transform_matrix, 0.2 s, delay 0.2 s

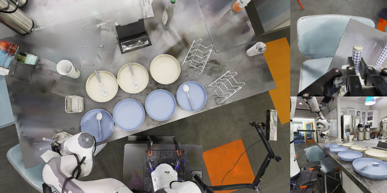R 196 644 143, -37 68 -64, 78 60 19, 14. Camera 450 206 988, 10 -6 -99, 2 -100 6
matrix: -0.512 0.777 -0.366 0.196 0.424 0.599 0.679 0.644 0.747 0.192 -0.636 0.143; gripper: 0.014

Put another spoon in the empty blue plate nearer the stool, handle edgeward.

matrix: -0.504 0.784 -0.363 0.179 0.433 0.593 0.679 0.648 0.748 0.185 -0.638 0.197; gripper: 0.001
